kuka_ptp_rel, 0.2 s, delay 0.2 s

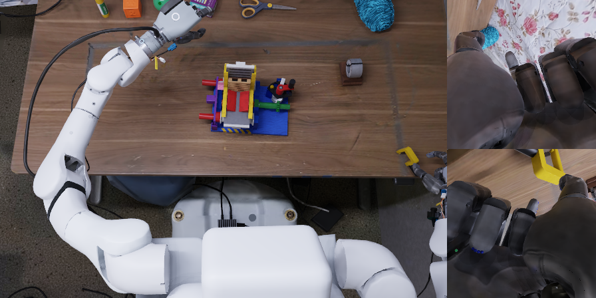R joints -117 -28 37 -111 -4 9 -5, 296 -547 85, 55 32 -77, -51 86 -1, 40, tips -60 -143 231, -58 -194 231, -25 -142 130, -7 -151 124, 12 -154 121. L joints 17 49 43 -84 49 -26 16, 673 89 262, 55 -38 -74, 62 -41 67, 36, tips -55 142 227, -56 189 228, -20 146 129, -1 148 123, 18 153 118. Camera -14 54 1279, 29 -1 -96, -2 -100 0

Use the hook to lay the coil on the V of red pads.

R: PTP_REL {A1 0.16, A2 -0.05, A3 -0.25, A4 0.37, A5 -0.09, A6 0.29, A7 -0.09}
R: GRIP(39.6)
L: GRIP(37.8)
